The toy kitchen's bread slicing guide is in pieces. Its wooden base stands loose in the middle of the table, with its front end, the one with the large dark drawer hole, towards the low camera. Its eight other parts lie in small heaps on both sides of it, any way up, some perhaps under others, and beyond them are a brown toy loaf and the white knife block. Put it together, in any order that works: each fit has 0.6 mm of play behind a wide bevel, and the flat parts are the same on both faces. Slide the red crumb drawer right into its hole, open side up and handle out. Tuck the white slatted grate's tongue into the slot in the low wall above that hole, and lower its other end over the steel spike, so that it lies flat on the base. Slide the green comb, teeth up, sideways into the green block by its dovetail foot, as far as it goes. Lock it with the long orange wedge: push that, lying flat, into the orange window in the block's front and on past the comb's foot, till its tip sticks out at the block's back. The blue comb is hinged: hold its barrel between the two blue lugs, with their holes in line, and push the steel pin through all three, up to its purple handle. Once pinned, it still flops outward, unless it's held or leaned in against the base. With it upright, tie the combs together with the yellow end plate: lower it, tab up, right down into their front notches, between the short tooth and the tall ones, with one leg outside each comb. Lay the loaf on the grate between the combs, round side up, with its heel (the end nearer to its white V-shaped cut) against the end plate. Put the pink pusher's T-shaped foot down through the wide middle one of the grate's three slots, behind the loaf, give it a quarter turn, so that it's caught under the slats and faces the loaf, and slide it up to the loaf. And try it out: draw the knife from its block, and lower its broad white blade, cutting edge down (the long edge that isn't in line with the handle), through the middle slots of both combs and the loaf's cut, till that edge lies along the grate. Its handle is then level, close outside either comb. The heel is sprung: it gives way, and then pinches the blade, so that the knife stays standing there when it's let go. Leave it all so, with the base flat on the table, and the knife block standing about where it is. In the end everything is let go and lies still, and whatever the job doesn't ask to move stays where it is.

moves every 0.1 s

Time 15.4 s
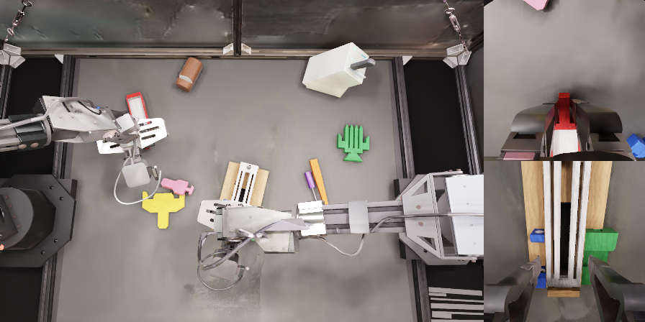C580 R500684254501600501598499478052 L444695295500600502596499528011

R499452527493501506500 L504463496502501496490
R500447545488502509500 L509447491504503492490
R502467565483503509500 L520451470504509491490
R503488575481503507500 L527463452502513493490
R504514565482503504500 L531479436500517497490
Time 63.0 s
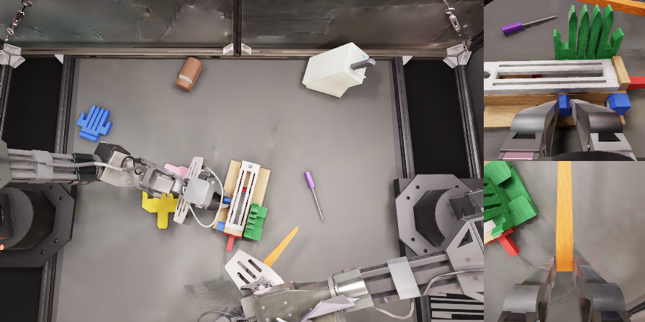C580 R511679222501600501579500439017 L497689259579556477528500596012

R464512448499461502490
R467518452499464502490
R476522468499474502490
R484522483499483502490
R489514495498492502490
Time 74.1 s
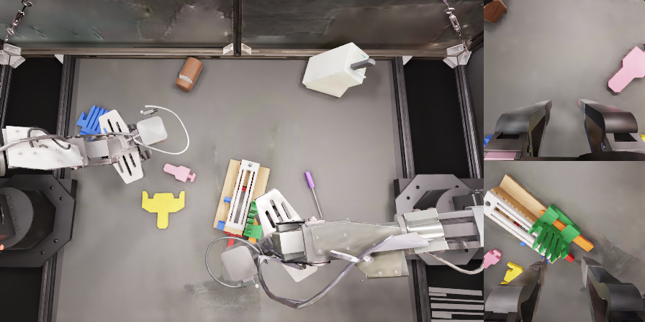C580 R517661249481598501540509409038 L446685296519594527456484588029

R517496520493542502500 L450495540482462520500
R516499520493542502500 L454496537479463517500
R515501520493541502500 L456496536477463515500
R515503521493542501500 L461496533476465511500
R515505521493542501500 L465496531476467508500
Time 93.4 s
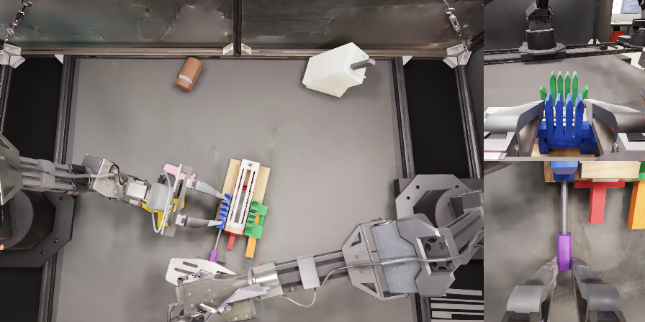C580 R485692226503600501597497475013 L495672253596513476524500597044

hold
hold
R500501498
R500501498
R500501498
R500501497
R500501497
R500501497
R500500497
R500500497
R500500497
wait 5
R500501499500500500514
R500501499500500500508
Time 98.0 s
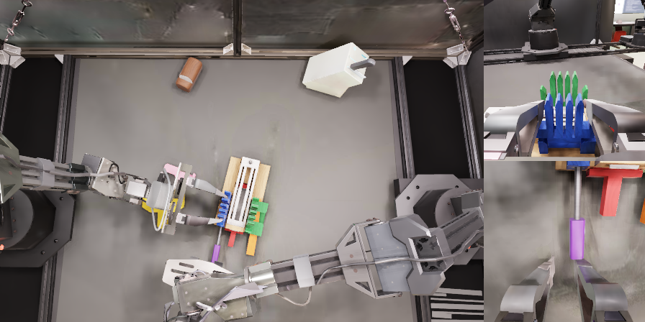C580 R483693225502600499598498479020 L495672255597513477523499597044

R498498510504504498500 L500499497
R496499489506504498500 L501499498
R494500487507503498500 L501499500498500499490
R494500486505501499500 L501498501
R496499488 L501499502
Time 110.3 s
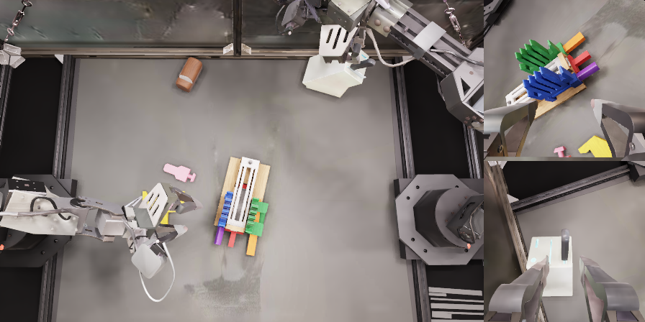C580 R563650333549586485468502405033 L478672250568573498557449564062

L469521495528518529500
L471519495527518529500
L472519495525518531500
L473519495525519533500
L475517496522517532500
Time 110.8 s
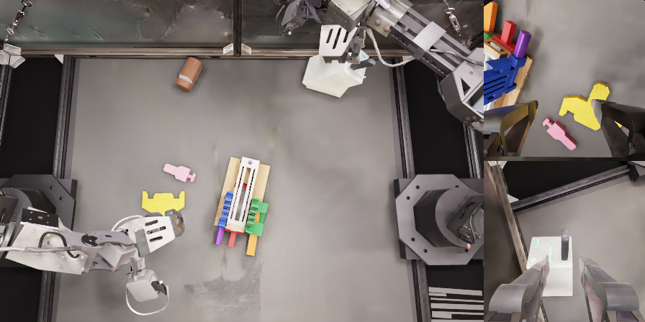C580 R563650333549586485468502405033 L464680247531594517591466523062

L477514497519516530500
L482512497515512525500
L486509497512510521500
L491507498508507515500
L494505499506505511500
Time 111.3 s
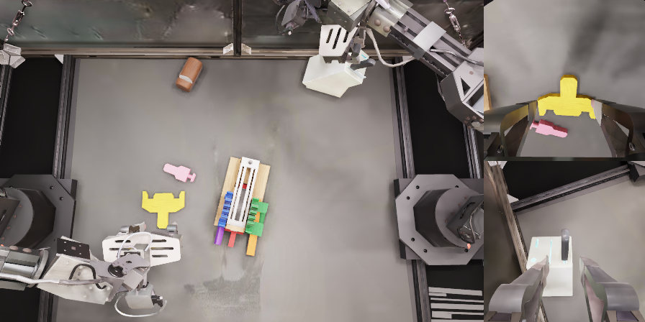C580 R563650333549586485468502405033 L456685246504595532600495503062

L497503500503502506500
L499502500502501503500
hold
hold
hold
hold
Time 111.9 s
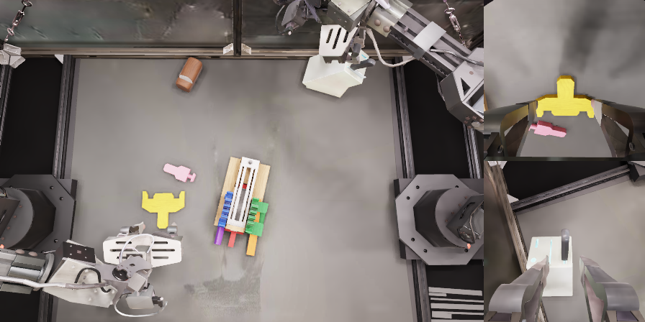C580 R563650333549586485468502405033 L456685246502594534600498502062

hold
hold
hold
hold
hold
L501505501500500500486
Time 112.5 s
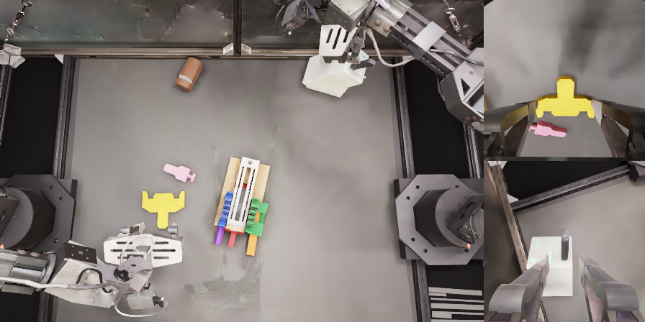C580 R563650333549586485468502405033 L456686246501594534600498501059

L500511502500500501486
L501518503500500501491
L500523504
L498522505
L496519506
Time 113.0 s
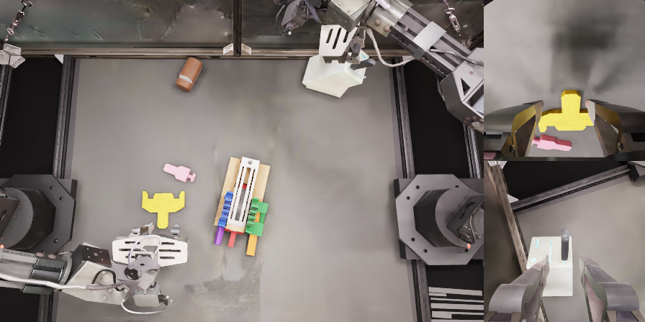C580 R563650333549586485468502405033 L458693246502594534600499499049

L494514507
L494511506
L494506506
L493504506
L494503506
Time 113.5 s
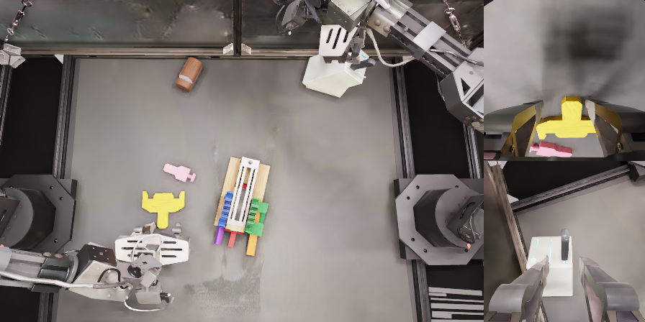C580 R563650333549586485468502405033 L458695246502594534600499499049

L494503506
L494503505
L495502504
L497502502
L498501502
L497501502
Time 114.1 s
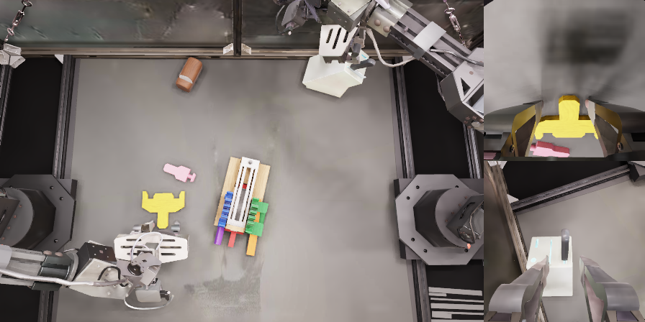C580 R563650333549586485468502405033 L457696247501594534600499500049

L498501502500500501460
L497501502500499501460
L498501501500500500465
L499501501500500500477
L499501501500500500477
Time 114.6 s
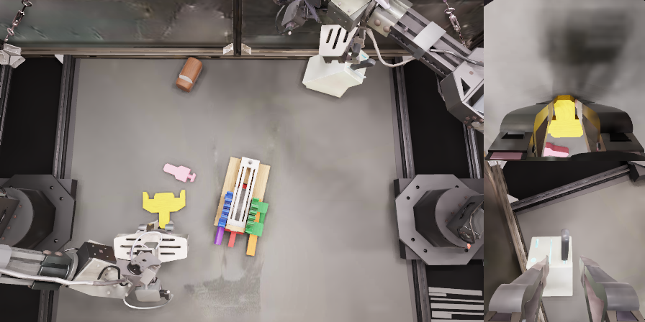C580 R563650333549586485468502405033 L457696247500594535600499500024

L499501500500500500477
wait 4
L499492500
L499484500
L501461500497499496490
L505442499494498491490
L515429498487492489490
L524424497480487491490
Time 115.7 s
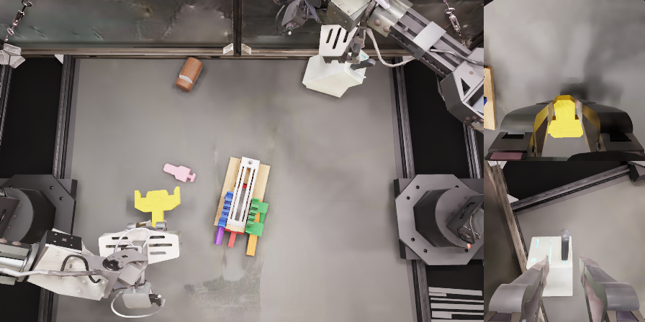C580 R563650333549586485468502405033 L458677247505596526600493506024

L535427496472485497490
L541431495467485503490
L545437493461491505490
L547443492457497506490
L547449491455505503490
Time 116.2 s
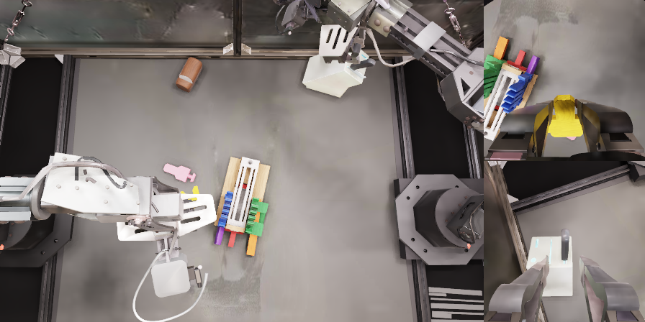C580 R563650333549586485468502405033 L475651246497596474598508520024

L545454491455510500490
L543460491455515495490
L541464491456518492490
L538472491458520489490
L536478492459521487490
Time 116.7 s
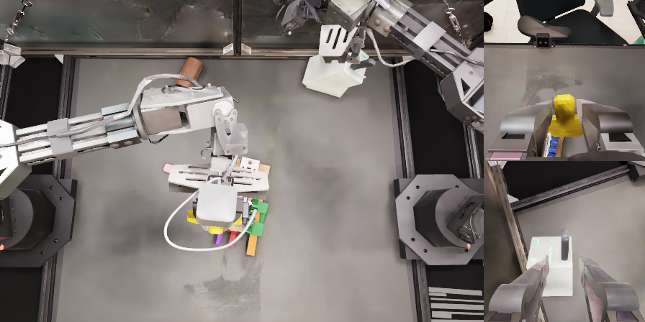C580 R563650333549586485468502405033 L492639243488562422599507490024

L527505494467516493490
L518529497474511499490
L510535500485506501490
L507530503491503499490
L505516504496502497490
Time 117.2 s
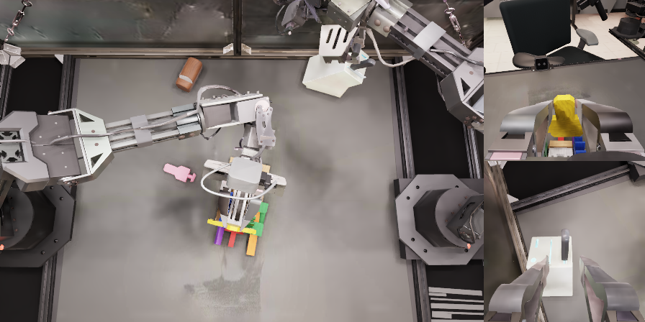C580 R563650333549586485468502405033 L497654244478537410597503477024

L504508503498501497490
L503498500499501496490
L503492499499501496490
L503490498499501496490
L503490498500501496490
L502490498500501496490
L502490498500501496490
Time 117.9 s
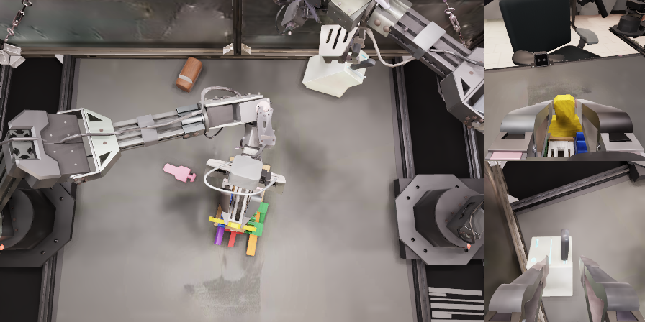C580 R563650333549586485468502405033 L498657245478536410597503477024

L502490498499501496490
L502491499499501497490
L501493499
L500495498
L500497498
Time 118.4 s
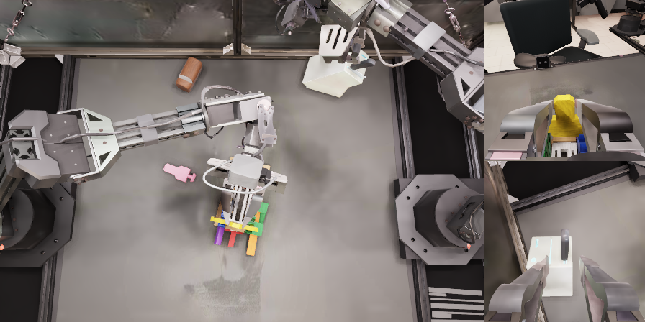C580 R563650333549586485468502405033 L498656245478536409597500477024

L500497498
L499497499
L499498499
hold
hold
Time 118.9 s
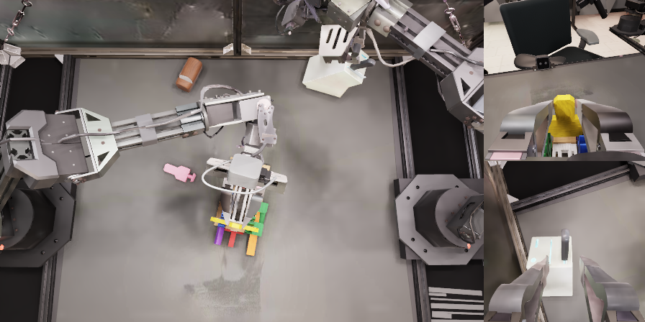C580 R563650333549586485468502405033 L498655245478536409597500476024

hold
L500502499
L500503500500499499490
L499505500499499498490
L498507501498499497490
L498509502
L498510503498499499490
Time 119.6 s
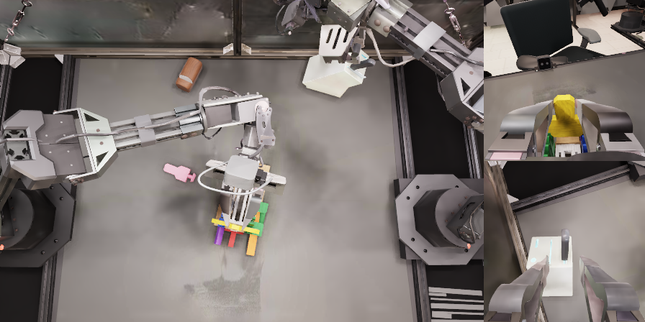C580 R563650333549586485468502405033 L498656244479536409597495476024

L498512503
L498514503
L498516503
L498518504
L498520504
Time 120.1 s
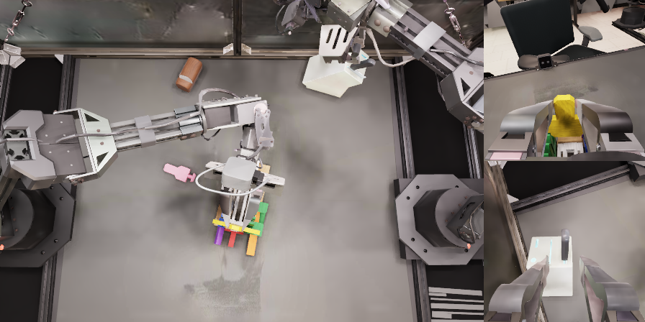C580 R563650333549586485468502405033 L498658244480536409597492476024

L498523504500499503490
L498524504500499503490
L498525504500499503490
L498521503499499504490
L499517503499499504490
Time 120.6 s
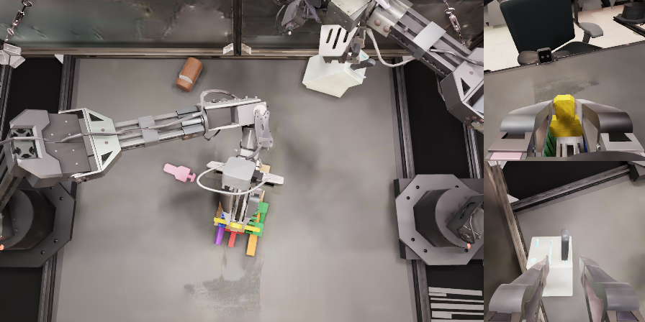C580 R563650333549586485468502405033 L499662245481537409597492476024

L499514502499500503490
L500513503499500503490
L500512503
L500511503
L500510503
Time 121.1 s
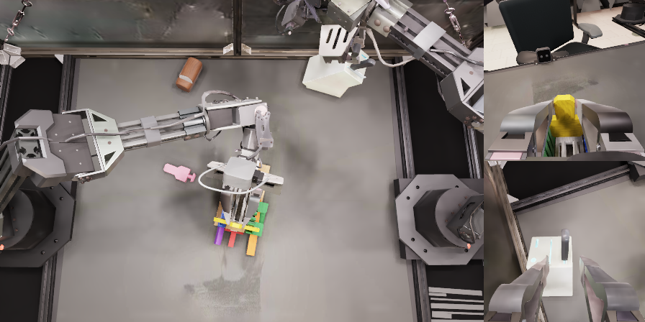C580 R563650333549586485468502405033 L499664245480536409597493476024

L500510503
L500508501
L500504501
L500501501
L500502502
hold
L500502500
L500501500500500500526
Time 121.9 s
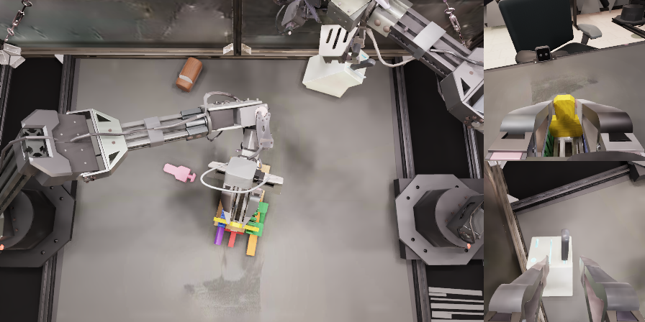C580 R563650333549586485468502405033 L499665245480535409597494476025

L500501500500500500526
L500500500501500500522
L500498500500501500505
L501495502
L502493506
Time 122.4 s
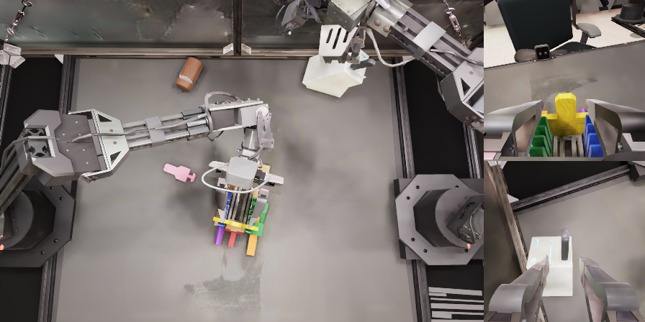C580 R563650333549586485468502405033 L499665246479536409597495475048

L502487518501499499500
L503481531502497498500
L494490553510493496500
L485501570518489494500
L478507579525488491500
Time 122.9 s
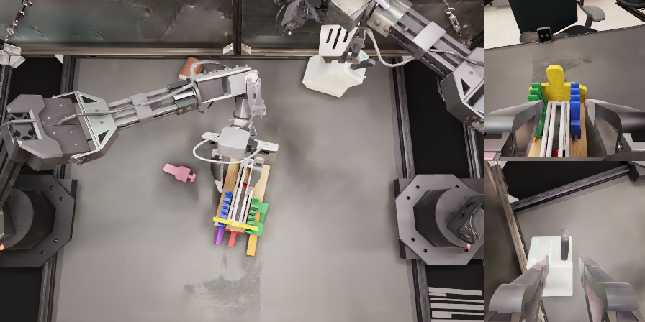C580 R563650333549586485468502405033 L497665265488549414598494483048

L474510579527490490500
L473513577529494489500
L473515576531497490500
L472515576531500492500
L471515576532503493500
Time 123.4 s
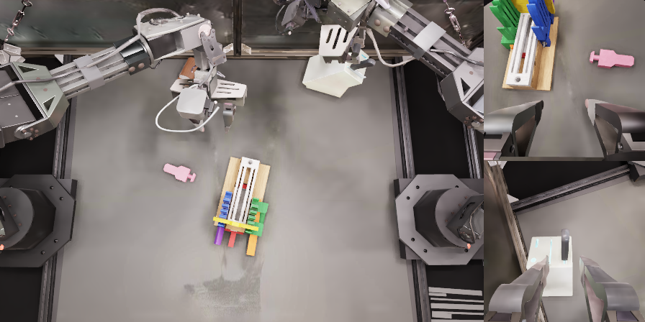C580 R563650333549586485468502405033 L486673300503583444598486485048

L471514577531506495500
L471514578531508497500
L472513573529510499500
L474512568526511500500
L478508556521510501500
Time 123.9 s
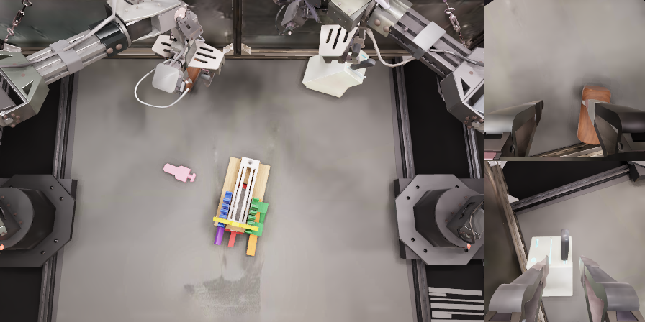C580 R563650333549586485468502405033 L475681332502599483594492467048

L481506546517509502500
L486505530512506502500
L490505519508505503500
L493505508504503502500
L496503503
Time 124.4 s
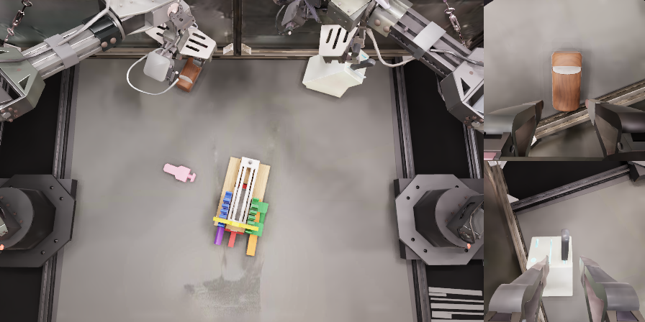C580 R563650333549586485468502405033 L471682344500600498592499460048

L496503500
L496503499
L496503499
L496503498
L497502499
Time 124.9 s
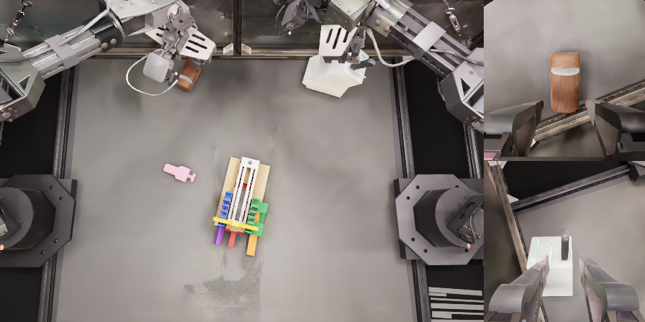C580 R563650333549586485468502405033 L470683343499600498591500459048

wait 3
L500505501
L500510502
L501516505499501500500
L501523506
L502522507
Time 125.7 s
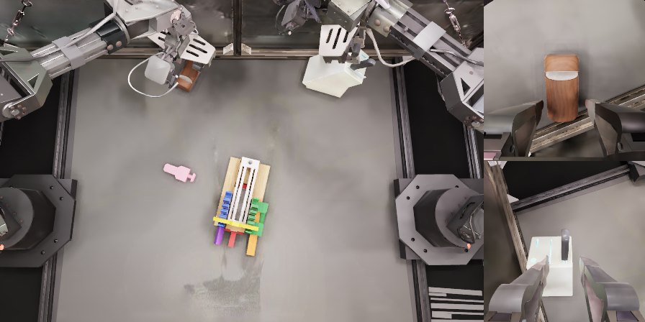C580 R563650333549586485468502405033 L470689344498600496591501458048

L505517509
L507510509
L507507509
L507503508
L505501507
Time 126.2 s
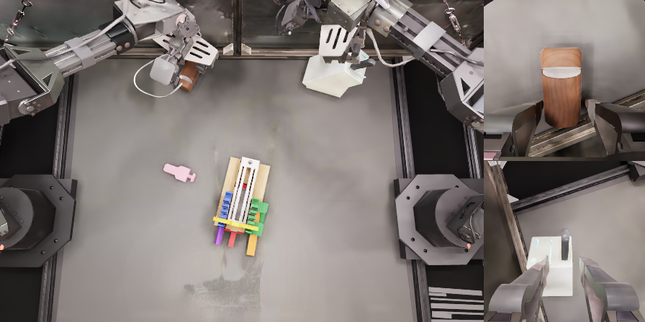C580 R563650333549586485468502405033 L471694346498600496591501458048

L505499505
L503498504
L503498504
L503498504
L503498504
L502498503
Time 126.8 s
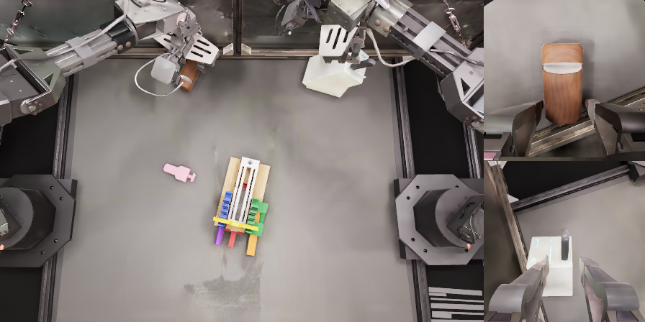C580 R563650333549586485468502405034 L472693347498600497591500458048

L502500502
hold
hold
hold
hold
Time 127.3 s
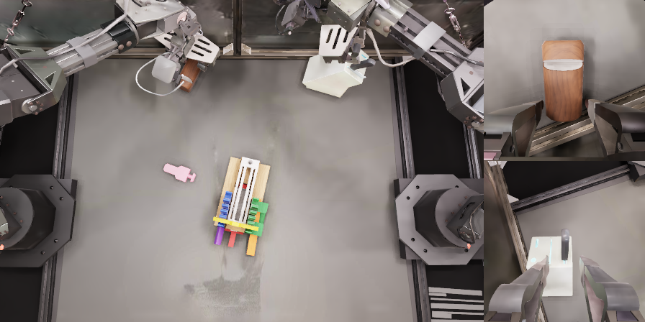C580 R563650333549586485468502405034 L472693347498600497591500458048

L500500500500500500460
L500500500500500500460
L500500500500500500464
L500500500500500500464
L500500500500500500464
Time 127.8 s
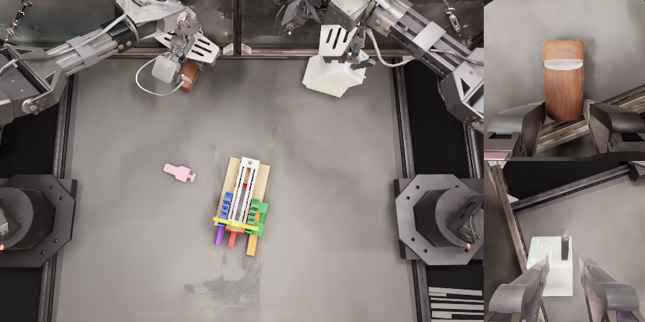C580 R563650333549586485468502405034 L472693347499600497591500458037

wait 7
L500491499
L500482499
L510471482500498501490
L523461466501496500490
L538461445501496500490
